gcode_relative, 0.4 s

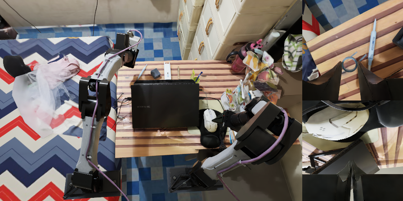R 239 -351 97, 10 28 -96, -92 38 2, 0. L 598 50 88, 54 -27 -80, -43 -90 2, 26. Camera 27 -23 921, 38 -3 -93, -5 -100 0

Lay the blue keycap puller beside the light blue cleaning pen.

T2 G91 G1 X0.5 Y-0.4 Z-42.1 A0.0 B0.1 C0.0 S0.0
